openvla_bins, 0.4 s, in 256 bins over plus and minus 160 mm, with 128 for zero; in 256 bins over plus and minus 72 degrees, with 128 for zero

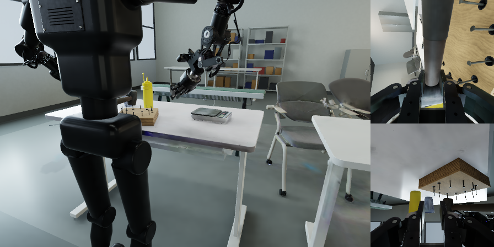R -47 -127 988, -50 42 76, -77 20 -61, 25. L -313 -139 1144, 93 28 24, -34 91 23, 25. Camera 339, 0 -95 -31

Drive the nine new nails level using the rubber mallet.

128 128 128 128 128 128 75 132 119 129 128 128 128 0
